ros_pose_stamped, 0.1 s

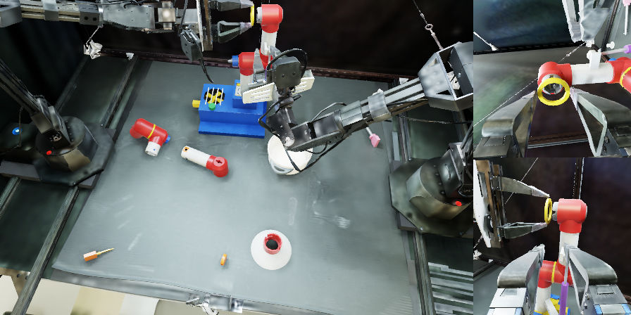R 160 -24 292, 90 37 24, 37 -93 3, 25. L 223 24 334, 18 -98 -3, 1 3 -100, 44. Camera -426 -59 777, 53 9 -84, 15 -99 -2
right_pose: {position: {x: 0.1601, y: -0.0245, z: 0.2915}, orientation: {x: -0.603, y: -0.130, z: -0.775, w: 0.139}}
right_gripper: {position: 0.0251}
left_pose: {position: {x: 0.2233, y: 0.0241, z: 0.3342}, orientation: {x: -0.059, y: 0.715, z: -0.693, w: 0.071}}
left_gripper: {position: 0.0438}

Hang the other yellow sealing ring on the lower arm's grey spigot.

right_pose: {position: {x: 0.1601, y: -0.0244, z: 0.2916}, orientation: {x: -0.603, y: -0.130, z: -0.775, w: 0.139}}
right_gripper: {position: 0.0264}
left_pose: {position: {x: 0.2221, y: 0.0189, z: 0.3351}, orientation: {x: -0.055, y: 0.713, z: -0.696, w: 0.070}}
left_gripper: {position: 0.0399}
